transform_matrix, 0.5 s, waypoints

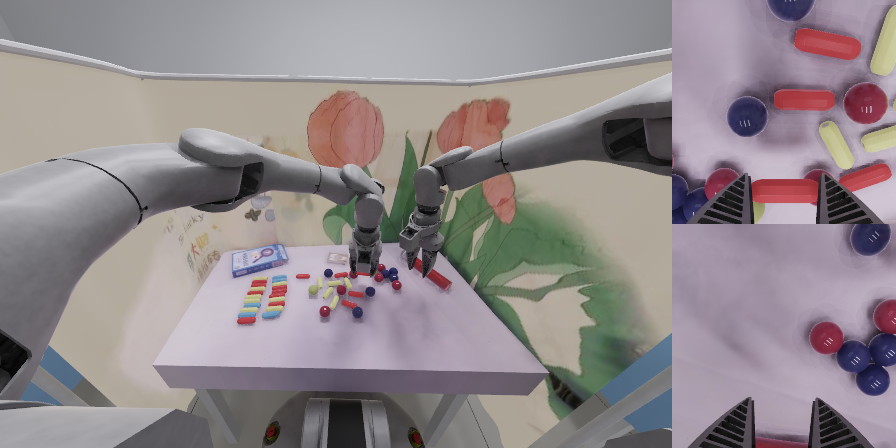R 432 -243 104, 10 -12 -99, 78 63 0, 43. L 450 -58 70, 30 -4 -95, 15 99 0, 49. Base. Camera -122 25 579, 88 2 -48, 3 -100 1
right matrix: -0.623 0.776 0.100 0.432 0.767 0.631 -0.117 -0.243 -0.153 0.004 -0.988 0.104; gripper: 0.043
left matrix: -0.943 0.149 0.298 0.450 0.143 0.989 -0.041 -0.058 -0.301 0.004 -0.954 0.070; gripper: 0.049
base: 0.000 0.000 0.000

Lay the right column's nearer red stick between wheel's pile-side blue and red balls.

right matrix: -0.624 0.775 0.099 0.432 0.766 0.632 -0.115 -0.242 -0.152 0.004 -0.988 0.104
left matrix: -0.943 0.156 0.292 0.446 0.150 0.988 -0.043 -0.065 -0.296 0.003 -0.955 0.069; gripper: 0.044
